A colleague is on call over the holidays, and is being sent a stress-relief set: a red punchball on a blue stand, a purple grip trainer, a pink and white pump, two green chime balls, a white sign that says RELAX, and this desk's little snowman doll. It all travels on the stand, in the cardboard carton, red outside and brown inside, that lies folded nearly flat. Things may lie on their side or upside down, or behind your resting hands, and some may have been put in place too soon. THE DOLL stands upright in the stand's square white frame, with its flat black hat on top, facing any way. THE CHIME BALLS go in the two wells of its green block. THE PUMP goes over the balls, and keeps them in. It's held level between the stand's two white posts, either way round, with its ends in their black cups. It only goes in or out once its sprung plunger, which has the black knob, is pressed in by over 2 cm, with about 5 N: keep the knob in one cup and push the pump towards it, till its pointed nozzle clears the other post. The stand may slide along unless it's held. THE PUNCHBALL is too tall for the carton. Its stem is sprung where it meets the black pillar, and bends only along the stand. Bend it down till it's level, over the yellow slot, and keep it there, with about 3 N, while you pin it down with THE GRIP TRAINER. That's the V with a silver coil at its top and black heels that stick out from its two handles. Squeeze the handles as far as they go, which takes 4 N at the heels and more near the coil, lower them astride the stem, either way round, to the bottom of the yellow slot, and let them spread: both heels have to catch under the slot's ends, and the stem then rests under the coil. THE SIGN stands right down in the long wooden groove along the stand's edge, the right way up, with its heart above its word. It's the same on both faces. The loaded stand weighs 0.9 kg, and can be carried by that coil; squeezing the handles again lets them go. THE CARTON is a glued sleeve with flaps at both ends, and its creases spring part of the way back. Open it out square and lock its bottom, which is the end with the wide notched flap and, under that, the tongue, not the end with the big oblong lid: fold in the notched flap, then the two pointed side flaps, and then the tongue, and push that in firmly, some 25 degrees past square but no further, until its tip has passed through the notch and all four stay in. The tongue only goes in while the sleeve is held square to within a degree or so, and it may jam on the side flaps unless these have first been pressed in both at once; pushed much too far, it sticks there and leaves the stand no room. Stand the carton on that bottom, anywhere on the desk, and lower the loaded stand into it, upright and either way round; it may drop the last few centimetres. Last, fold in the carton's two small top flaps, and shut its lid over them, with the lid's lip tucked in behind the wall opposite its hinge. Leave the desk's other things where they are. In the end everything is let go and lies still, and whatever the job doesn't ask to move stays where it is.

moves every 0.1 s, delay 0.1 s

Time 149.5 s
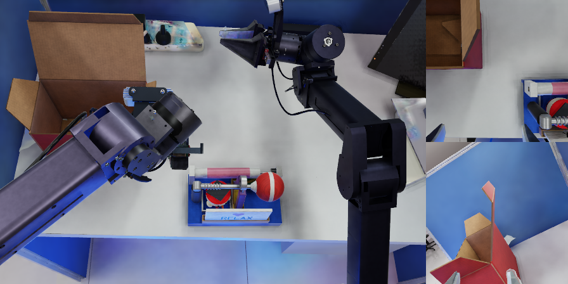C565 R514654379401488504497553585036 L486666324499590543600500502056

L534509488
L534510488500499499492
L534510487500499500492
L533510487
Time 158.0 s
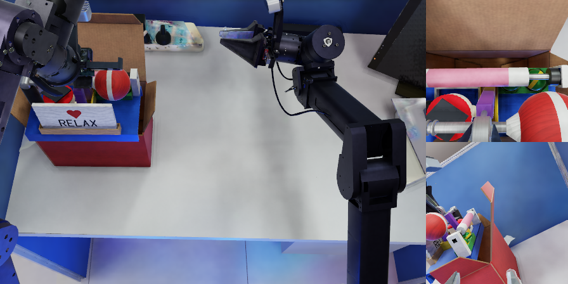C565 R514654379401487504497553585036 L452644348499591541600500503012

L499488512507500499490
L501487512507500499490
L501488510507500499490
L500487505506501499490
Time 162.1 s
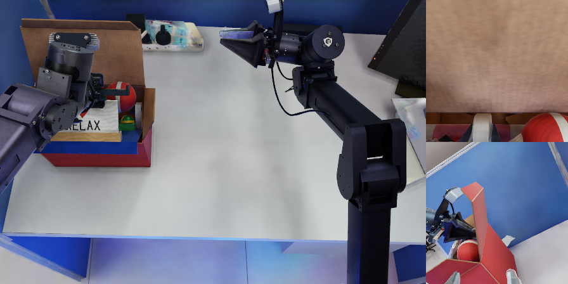C565 R514654379401487504497553585036 L450667360498573568600500503012

L505566471476503500490
L505565470475503500490
L505565470475502500490
L504566469475502500490
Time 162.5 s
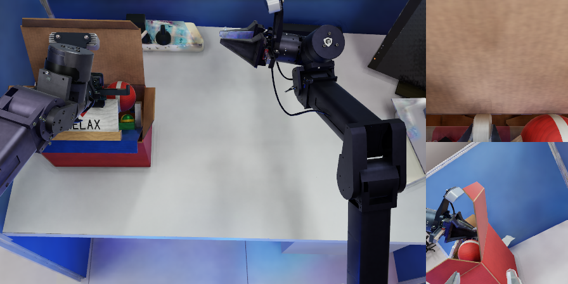C565 R514654379401487504497553585036 L450667360498572569600500503012

L503566469475502500490
L503566469474502500490
L504566469474502500490
L504566468474502500490
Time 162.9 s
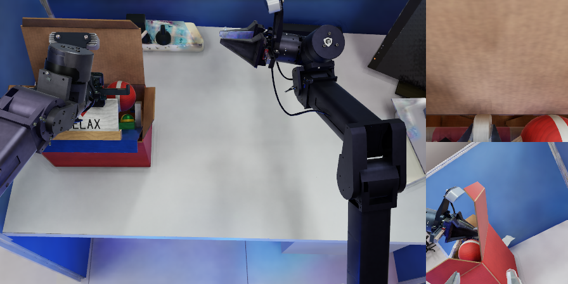C565 R514654379401487504497553585036 L450667360498572570600500503012

L503566468474502500490
L503565468474502500490
L504566467474502500490
L504566467473502500490
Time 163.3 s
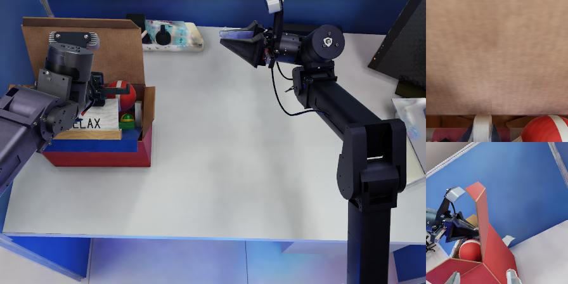C565 R514654379401487504497553585036 L450667361498572570600500503012

L503566467473502500490
L500500500500500500490
hold
L501509498496500501490
L501511497495500500490
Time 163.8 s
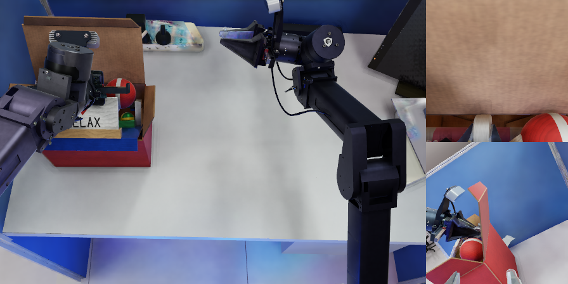C565 R514654379401487504497553585036 L450667361498571570600500503012

L501513496494500500490
L501513496495500500490
L501513496495500500490
L501513496495500500490
L501506494500500500490
L501498493506500500490
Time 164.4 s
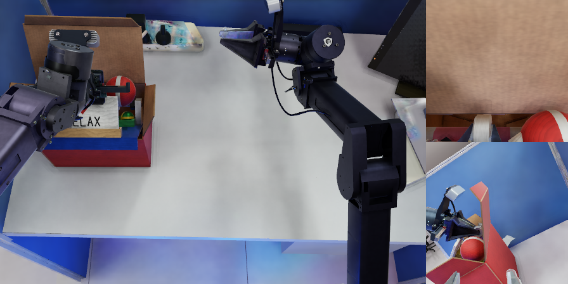C565 R514654379401487504497553585036 L450666361497570571600500503012

L501493492510500501490
L501489495513500501490
L500487497514500501490
L500485498515500500490
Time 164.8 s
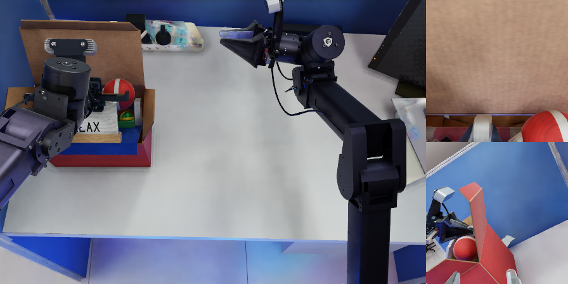C565 R514654379401487504497553585036 L450663358497560580600500504012

L500485497516500500490
L500484496516500500490
L501483495516500500490
L501483495516500500490
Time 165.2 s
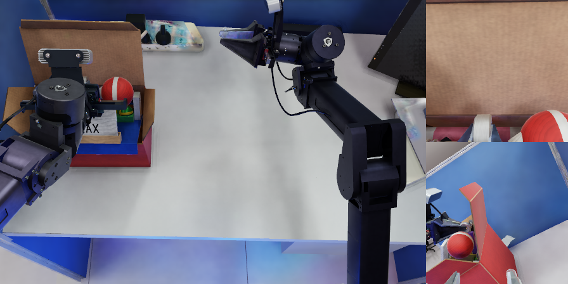C565 R514654379401487504497553585036 L450659355497545589600500503012

L500482494517499500490
L500481494518499500490
L500479492518499500490
L500477492518499500490
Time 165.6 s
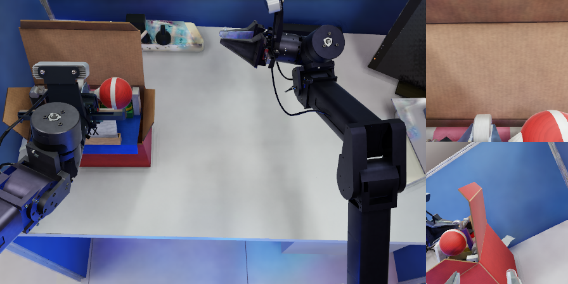C565 R514654379401487504497553585036 L450655352497528596600500504012

L500473491518500500490
L499468490519500500490
L499461490517499500490
L499455492515499499490
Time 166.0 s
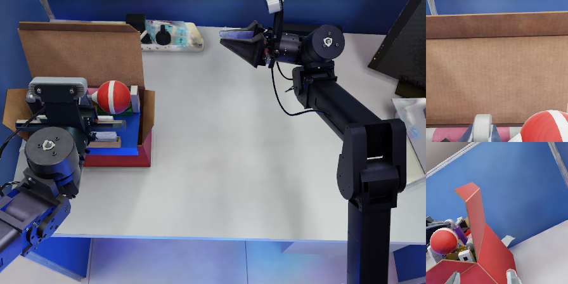C565 R514654379401487504497553585036 L451651348496516599600501503012

L500460496513500498490
L502468499511501497490
L502473500509501496490
L502473501509501496490
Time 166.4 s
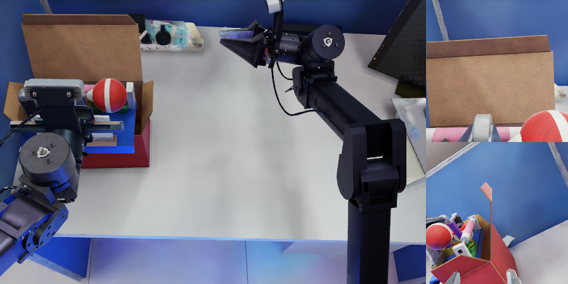C565 R514654379401487504497553585036 L450647347495512599600504505012

L502473501509501496490
L502473501509501496490
L502477500508501496490
L502484500506501497490
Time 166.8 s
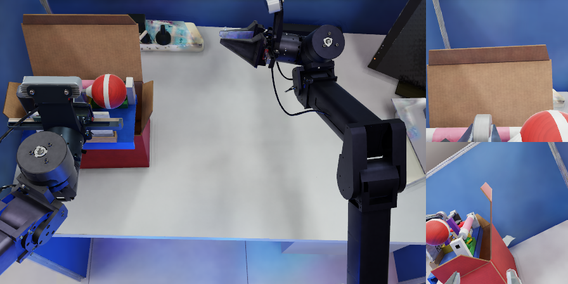C565 R514654379401487504497553585036 L450643347495507600600501505012

L502492500503501499490
L501497500
hold
hold
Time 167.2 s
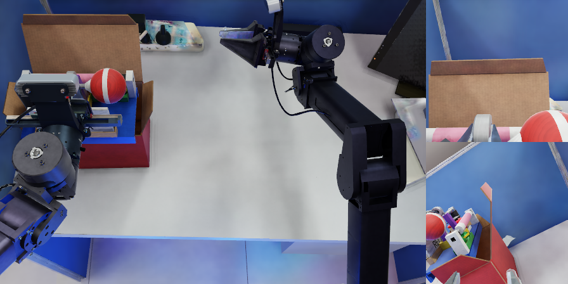C565 R514654379401487504497553585036 L450641347496505600600500504012

hold
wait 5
L501499485
L502498471
L501500463
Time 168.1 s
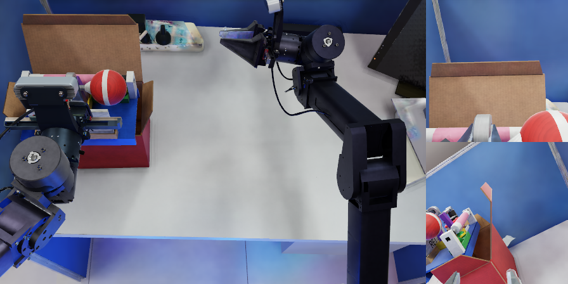C565 R514654379401487504497553585036 L451637342497501600600498503012

L500507463496499502490
L500511464495499503490
L500511464495499503490
L505517467495499503490
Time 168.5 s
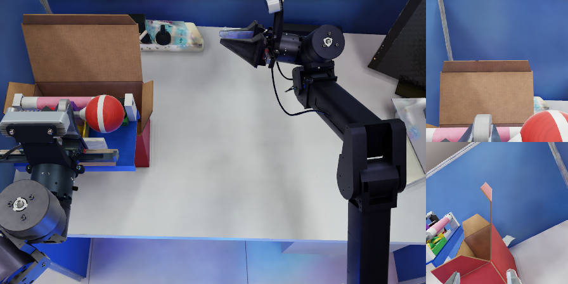C565 R514654379401487504497553585036 L452635327498501600600498502012

L510522469495499503490
L518534482494499504490
L522540493495499504490
L516532499496499504490
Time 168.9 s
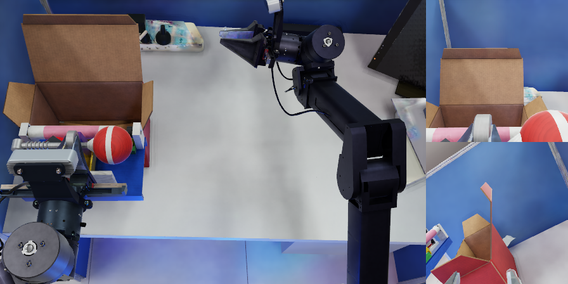C565 R514654379401487504497553585036 L458641318498503600600498502012

L516529500498499503490
L519531501498498502490
L515529500498499503490
L516531500497500504490
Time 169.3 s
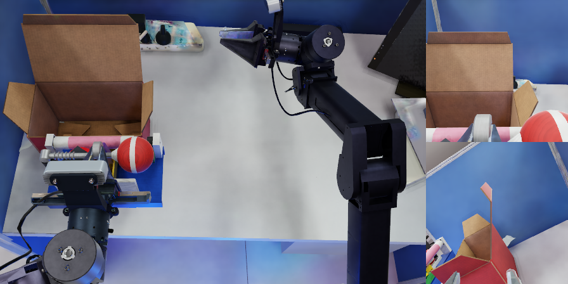C565 R514654379401487504497553585036 L465649318499503600600498501012

L519533500498498503490
L515530500498499504490
L515530499498500504490
L518532500498499503490
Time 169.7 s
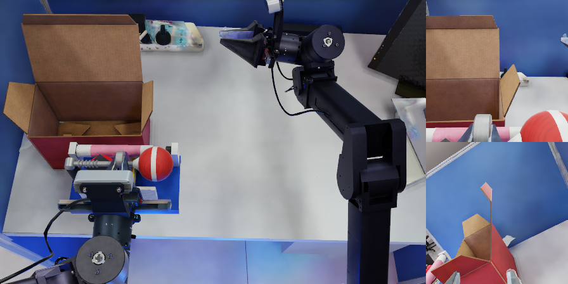C565 R514654379401487504497553585036 L472656319498503600600496502012

L514530499497499504490
L515532498497500505490
L517534499498498504490
L513530499498499505490
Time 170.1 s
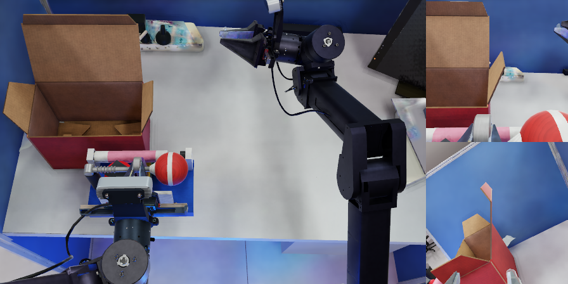C565 R514654379401487504497553585036 L478664319498503600600497502012

L514528499498499504490
L516531499498498503490
L512528498498500505490
L505526498498500505490
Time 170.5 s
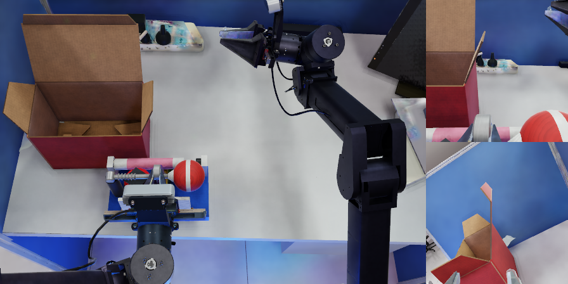C565 R514654379401487504497553585036 L486672319498504600600496502012

L502527499498498504490
L499529499498498506490
L496526498498499506490
L494523498498499505490
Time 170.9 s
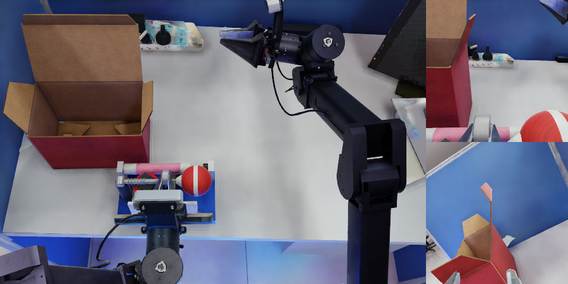C565 R514654379401487504497553585036 L489679319498503600600495502012

L494525498497499506490
L494522498497499507490
L494520497498499507490
L493519497498499507490
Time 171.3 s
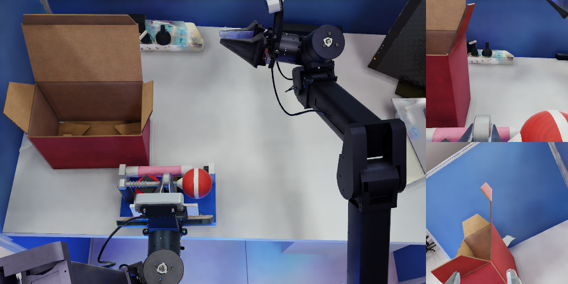C565 R514654379401487504497553585036 L489682319498503600600494502012

L493520497497499507490
L492519498497499507490
L492518498497499508490
L492517498497499508490
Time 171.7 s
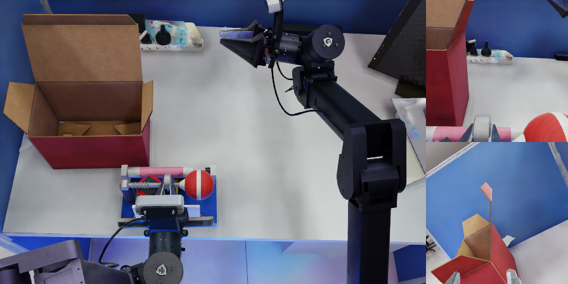C565 R514654379401487504497553585036 L489684319498502600600494502012

L493516497497499508517
L493516497497499508517
L492517498496499509512
L493519498495500511500
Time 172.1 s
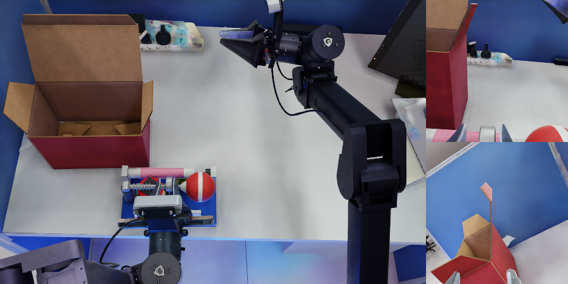C565 R514654379401487504497553585036 L489684319498502600600491503027

L496515498496500510500
L497512499497500507500
L497510499498500506500
L497509499490500505500
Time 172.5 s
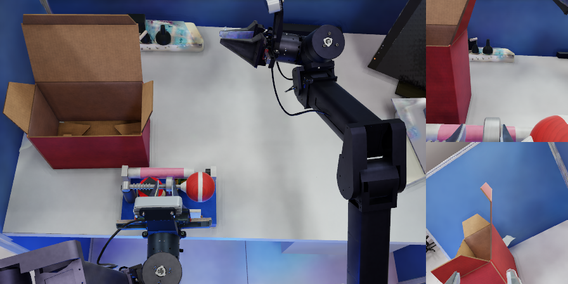C565 R514654379401487504497553585036 L488685319498503600600494502027

L498510499482501505500
L498510499478501504500
L498510498478501502500
L498508497478501501500
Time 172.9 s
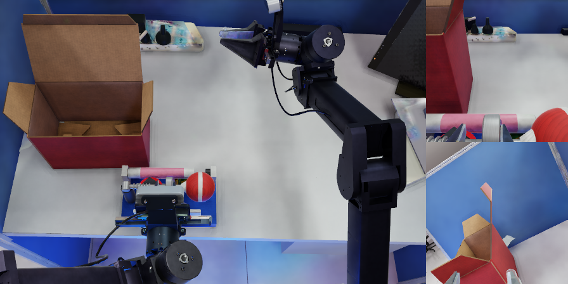C565 R514654379401487504497553585036 L488686318498523597600499502027

L498506497478501500500
L498504498478500500500
L497504497478500501500
L497503497479501501500
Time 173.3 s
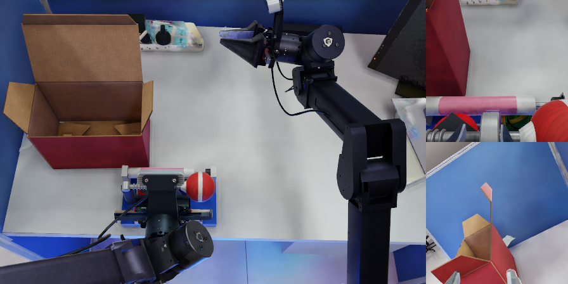C565 R514654379401487504497553585036 L488688318499548587600499502027

L497502497479501500500
L498501497479501500500
L498501496478501501500
L498502496478501501500
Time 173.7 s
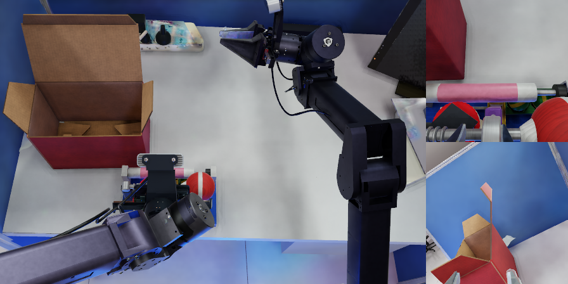C565 R514654379401487504497553585036 L488688318500570572600498502027

L498502496478501501500
L498501496479501501500
L498501495479501501500
L497501495486501501500
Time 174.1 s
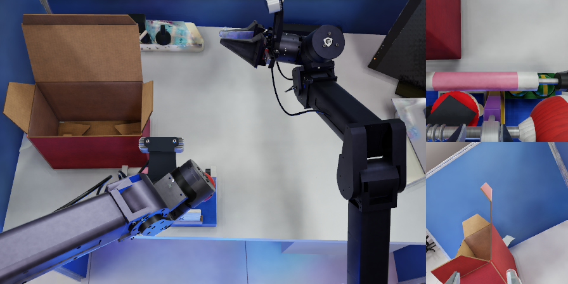C565 R514654379401487504497553585036 L489689317500588548600498504027

L497500495494502501500
L498500496498502501500
L498500496
L498500496
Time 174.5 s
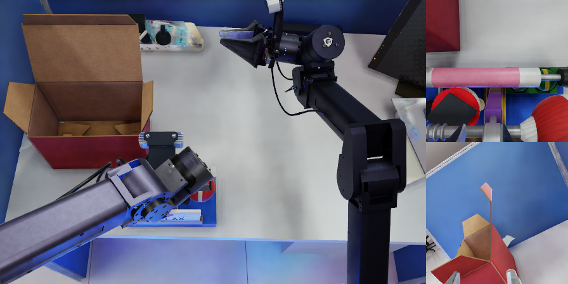C565 R514654379401487504497553585036 L488689317500590544600498503027

L498500496
L498500496
L498500497
hold
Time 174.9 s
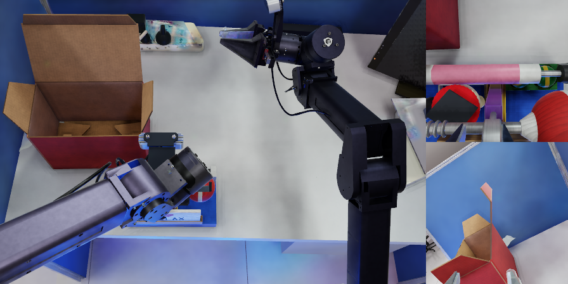C565 R514654379401487504497553585036 L488689316501590543600498503027

hold
hold
L502498502503500501500
L505497504506500501500
L507496506508500501500
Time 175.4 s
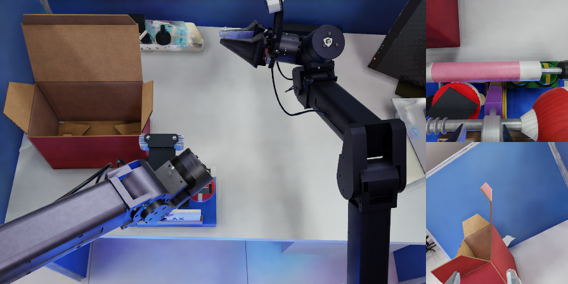C565 R514654379401487504497553585036 L488689316500590544600500501027

L509495508509500500500
L508496507507500499500
L505498506504500499500
L503499505502499499472
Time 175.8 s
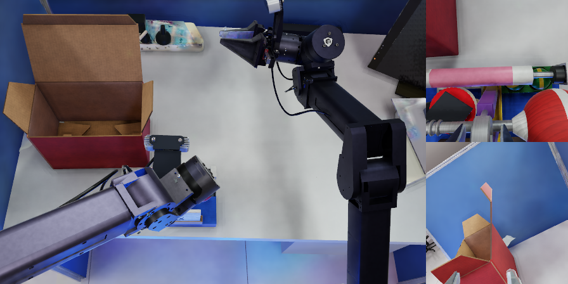C565 R514654379401487504497553585036 L490688317500587550600500500027

L503499505502499499473
L503499505502499499487
L502499504502499499489
L502499504502499499489
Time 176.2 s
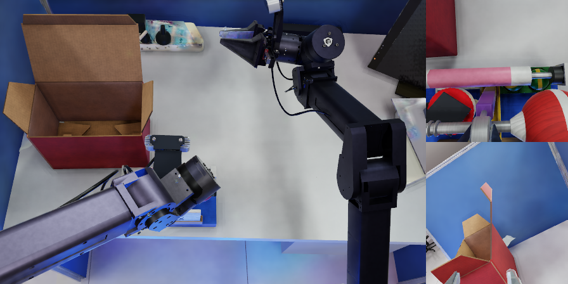C565 R514654379401487504497553585036 L490688317500587550600500500012

L502499504502499499489
L501489503
L501480503
L497469502
L493459503
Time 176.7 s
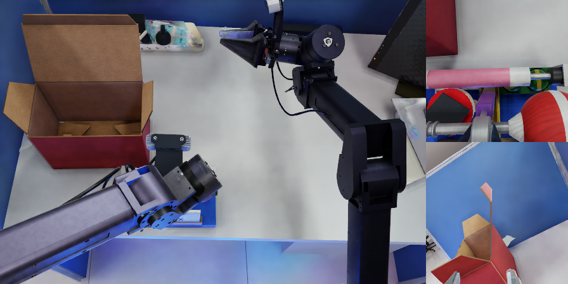C565 R514654379401487504497553585036 L490686316498588547600502500012

L484451504504499498490
L476446504505500497490
L469446503505500499490
L469448503505500499490
